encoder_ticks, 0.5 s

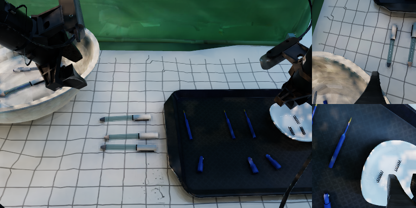R joints 9 105 -79 -13 55 -15, 411 -280 102, 25 -17 -95, 47 -84 28, 21. L joints -3 94 -80 -30 59 86, 396 186 190, 35 -44 -83, -93 -27 -25, 54. Camera 9 48 518, 67 -3 -74, -1 -100 3
2145,3239,1145,1900,2678,1873,21,2017,3123,1141,1705,2716,3032,54

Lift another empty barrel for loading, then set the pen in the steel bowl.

2085,3269,1134,1975,2696,1870,20,1906,3083,1176,1726,2724,2964,56
